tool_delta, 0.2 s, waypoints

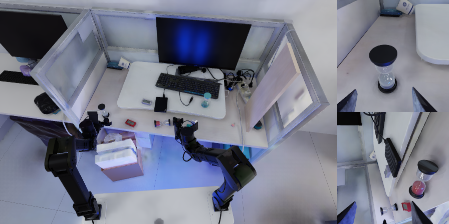R 33 847 509, -36 32 88, 13 95 -30, 64. L -418 893 584, -5 33 94, 100 0 6, 64. Camera 989, 0 82 57, 100 0 0

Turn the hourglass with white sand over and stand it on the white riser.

R500499499500500500501 L501496534501501500499
